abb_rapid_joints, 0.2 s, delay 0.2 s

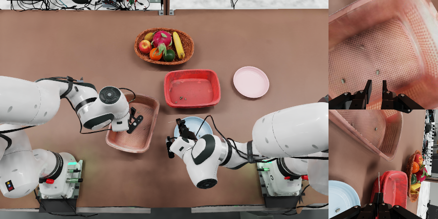R joints 72 8 14 -142 -86 127 53, 190 -45 136, 79 22 -58, 56 15 82, 4. L joints -63 -2 6 -160 3 158 68, 205 206 70, 0 0 -100, -76 65 0, 22. Camera -89 23 1049, 35 0 -94, -1 -100 0
T_ROB_R: MoveAbsJ [72.0,8.5,14.0,-142.1,-86.2,127.2,52.8], vmax, fine, tool0;
T_ROB_R: g_MoveTo 4.2;
T_ROB_L: MoveAbsJ [-63.4,-2.5,5.5,-160.0,3.2,158.2,68.5], vmax, fine, tool0;
T_ROB_L: g_MoveTo 22.2;

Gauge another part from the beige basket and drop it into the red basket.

T_ROB_R: g_MoveTo 0.0;
T_ROB_L: MoveAbsJ [-63.1,2.5,5.5,-159.2,2.9,162.2,69.6], vmax, fine, tool0;
T_ROB_L: g_MoveTo 21.7;
